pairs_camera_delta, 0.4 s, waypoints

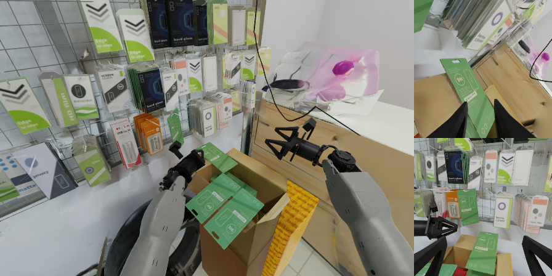R 237 -7 661, -80 -42 43, 59 -45 67, 89. L -33 67 778, 34 -38 86, 68 -53 -51, 30. Base. Camera 1737, -2 -84 -54

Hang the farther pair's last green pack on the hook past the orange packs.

R: position x=+0 y=+0 z=+0 rotation rx=+0.0 ry=+0.1 rz=+0.0 grip=-1 | L: position x=+53 y=+19 z=-4 rotation rx=-24.5 ry=+10.9 rz=-4.6 grip=+5 | base forward=+0 left=+0 turn_left=+0.0
